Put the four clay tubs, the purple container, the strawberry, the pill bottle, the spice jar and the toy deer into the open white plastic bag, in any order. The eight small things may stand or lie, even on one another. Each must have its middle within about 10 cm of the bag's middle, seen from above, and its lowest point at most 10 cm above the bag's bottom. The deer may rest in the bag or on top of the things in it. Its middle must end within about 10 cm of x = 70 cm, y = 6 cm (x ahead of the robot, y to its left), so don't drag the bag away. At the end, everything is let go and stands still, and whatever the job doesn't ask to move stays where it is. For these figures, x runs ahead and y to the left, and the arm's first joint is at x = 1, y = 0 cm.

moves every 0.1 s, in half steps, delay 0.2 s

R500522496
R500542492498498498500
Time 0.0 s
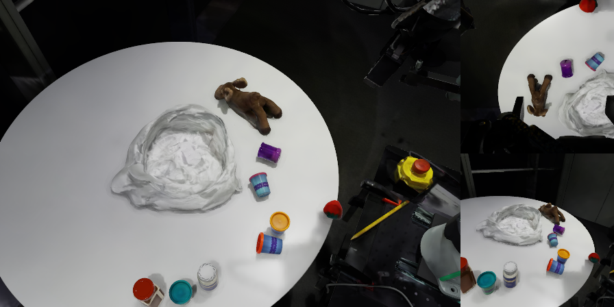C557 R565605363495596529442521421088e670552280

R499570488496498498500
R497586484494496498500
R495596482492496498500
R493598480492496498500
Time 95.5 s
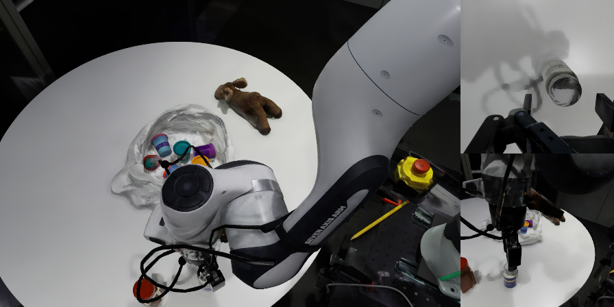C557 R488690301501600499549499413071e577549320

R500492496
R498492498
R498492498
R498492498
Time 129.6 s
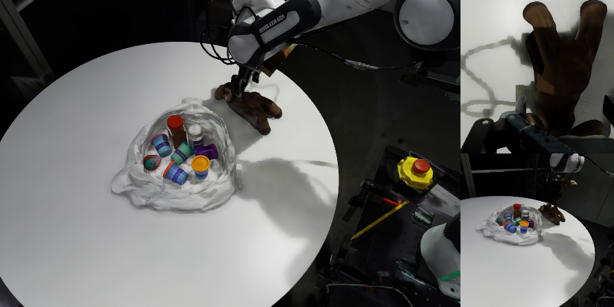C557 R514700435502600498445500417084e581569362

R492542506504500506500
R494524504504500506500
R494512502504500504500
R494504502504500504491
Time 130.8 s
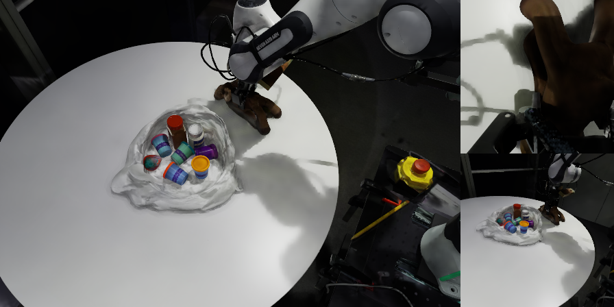C557 R513709435500600500445500416055e578574364

R504478498500500500460
R504452498500500500460
R504426498
R504412496
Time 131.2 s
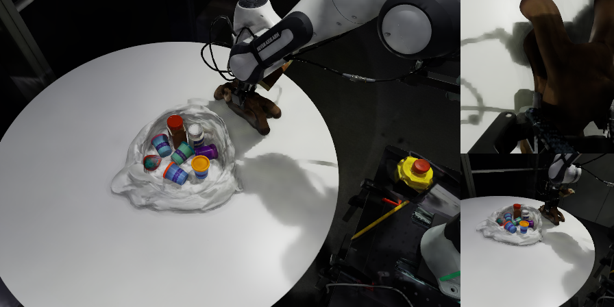C557 R513709435500600500445500416054e578574364

R510406492
R515428485
R517452483496500496490
R519472481494500494490
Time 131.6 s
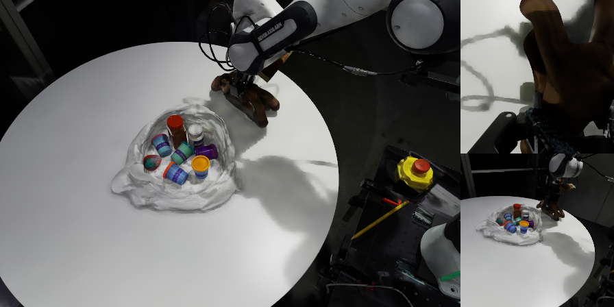C557 R511701437498600502445501416054e580570362

R517484483494500494490
R517484485496500494490
R513484487496500496490
R512482489
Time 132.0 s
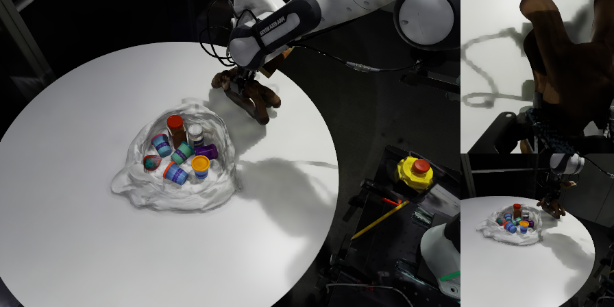C557 R512698436498600502445500416054e581568361

R510484492
R506488496
R504496498
hold
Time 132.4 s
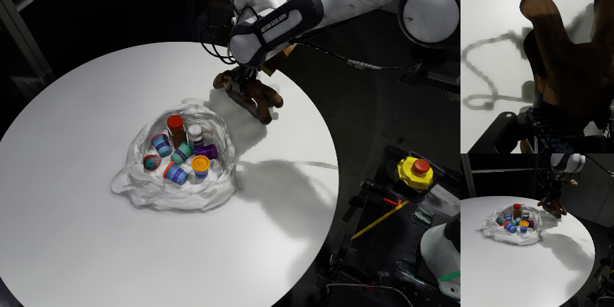C557 R513696435500600500445500416054e582567361

R500504502
R498504502
R496504504
R496504504
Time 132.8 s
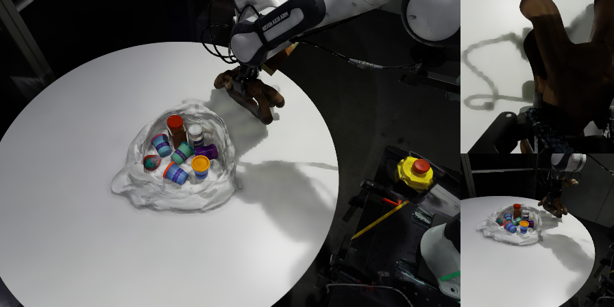C557 R514696434500600500445500416054e582566360

R496504504
R498504504
R498504504
R498504504
R494482500
R492462498
R481440483500496500490
R475422469500494500490
R466420451500490498490
R461426438500488496490
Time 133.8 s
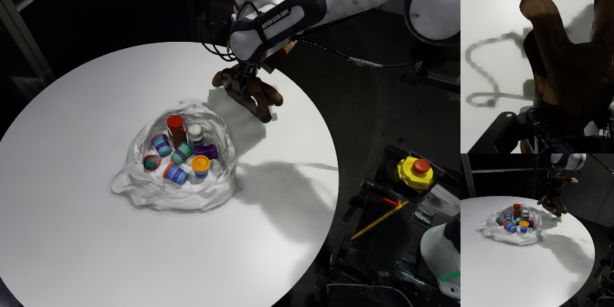C557 R512692434499600500446499416053e583564359

R459440428500484496490
R459452422500482496490
R460464420500482496490
R463468422500480496490
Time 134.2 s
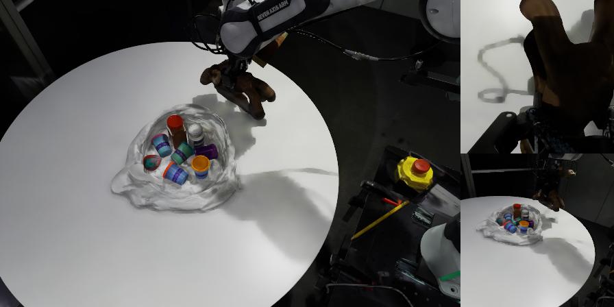C557 R504682426498600500452499412053e583560355

R463472422500478496490
R461474422500476496490
R461476422500476496490
R461478422502474496490
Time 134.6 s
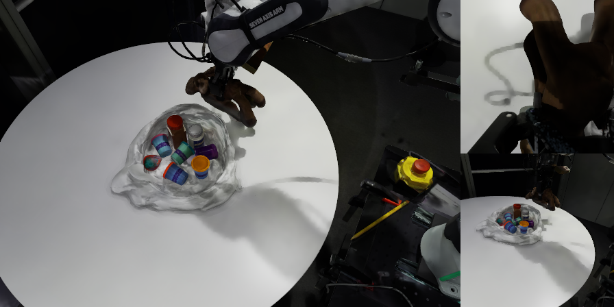C557 R496679415498600500461499408053e582558351

R459478424502474496490
R459480424502474496490
R459482426500474496490
R457484428500474496490
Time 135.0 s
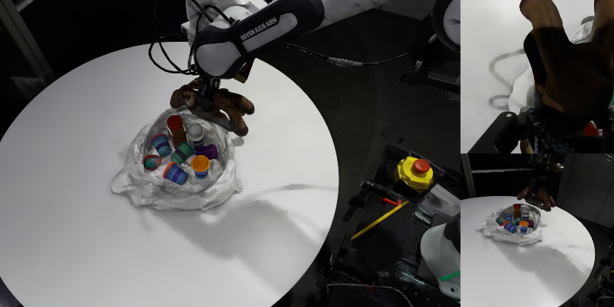C557 R488677404498600500473499404053e580557348

R453488430500474498490
R449490432502476498490
R445502434502478498490
R443512436502478496490
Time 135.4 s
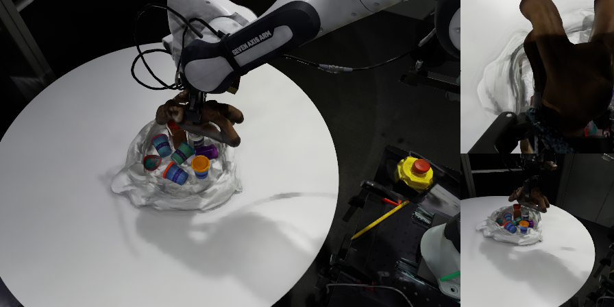C557 R480676392498600499486499401053e578557345

R442534445500482496490
R440552451500484496490
R451570470500490496490
R461576484500494498490
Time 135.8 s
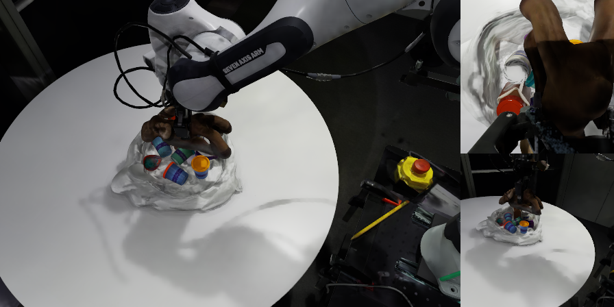C557 R473677381499600500496500400053e575559342

R472566497
R476556507
R480546509
R482538509
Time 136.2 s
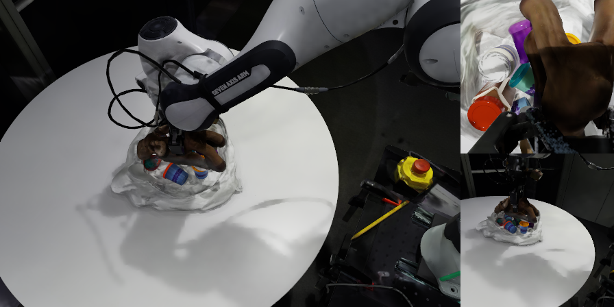C557 R470686377501600498500498400053e570564343

R484530509
R486526509
R486524509
R488524509
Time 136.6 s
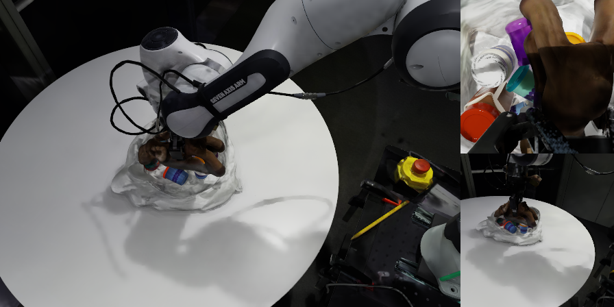C557 R469691377501600498500498400053e568567344

R490522508
R492518508
R496514508
R494512508
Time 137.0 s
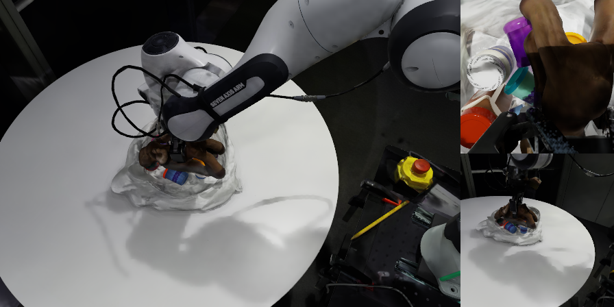C557 R469694376501600498500498400053e567568344

R494510506
R494510506
R494510506
R494510506504502502533
R494510506504502502533
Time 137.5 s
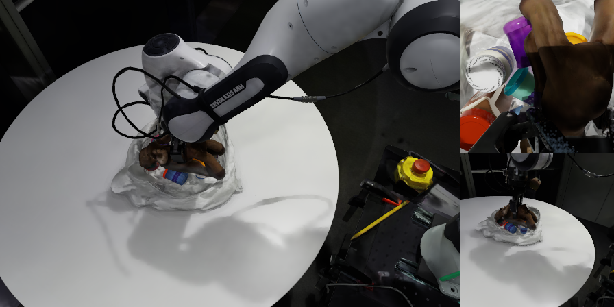C557 R469694376500600498500498400053e567568344

R496510506504502500533
R498508502504502500524
R498504500502502500515
R498500500502500500505
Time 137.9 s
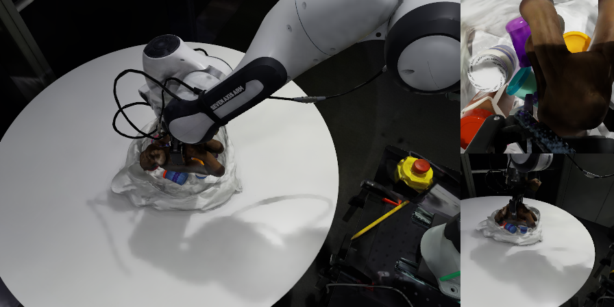C557 R469695377500600499500499400075e567569344

hold
hold
hold
hold
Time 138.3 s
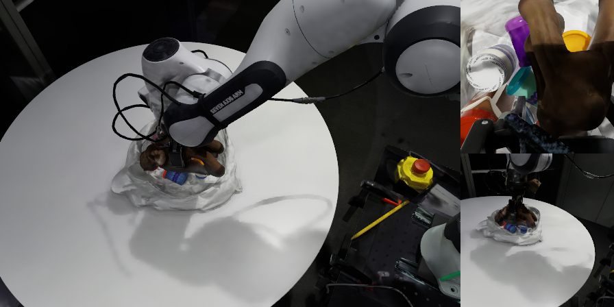C557 R469696377500600500500500400085e566569344

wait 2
R500482500
R500468500
R500444498
R504426496
R510410494
R514404489
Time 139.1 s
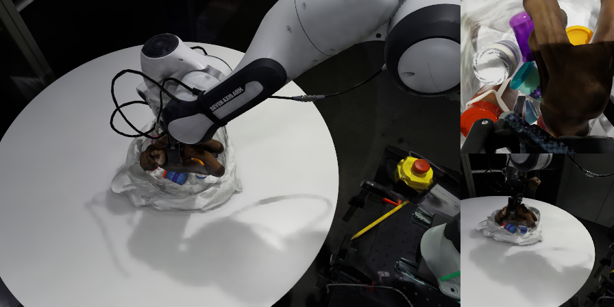C557 R467693378498600501500501400085e567568343

R515404487496500496500
R517406485494500496500
R517418485494500494500
R517428483492500494500
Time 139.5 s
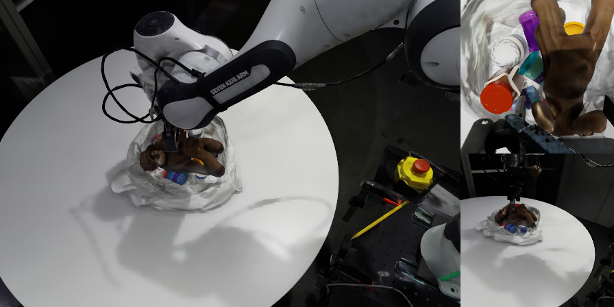C557 R467680379498600503500503400085e570563341

R515452483492500496500
R513472483490500496500
R513486481490500496500
R513494481490500496500
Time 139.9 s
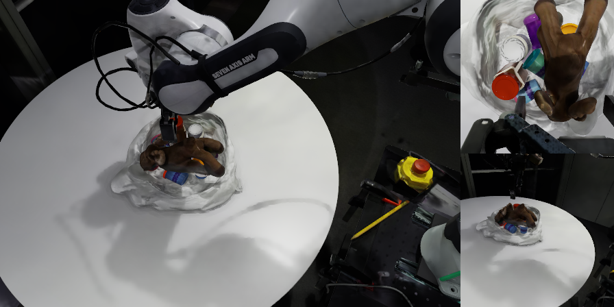C557 R467671380498600504500504400085e573559340

R511494481490500496500
R511494481490500496500
R509494488492500498500
R506492494
